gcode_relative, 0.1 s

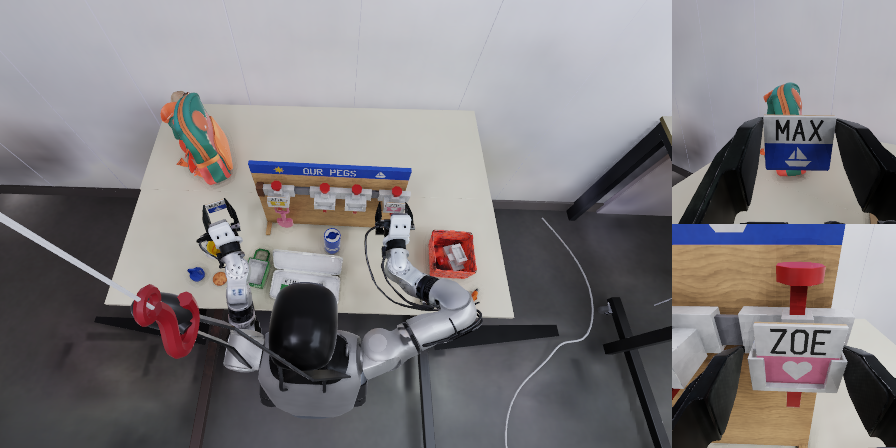R 391 -184 216, 100 5 0, 5 -100 -1, 63. L 346 271 258, 88 41 23, 42 -91 0, 47. Camera -107 -45 1069, 46 1 -89, 4 -100 1

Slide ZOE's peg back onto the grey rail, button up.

T1 G91 G1 X0.2 Y2.1 Z0.0 A0.0 B0.0 C0.0 S62.6
T2 G91 G1 X0.0 Y0.0 Z0.0 A0.0 B0.0 C0.0 S2.1
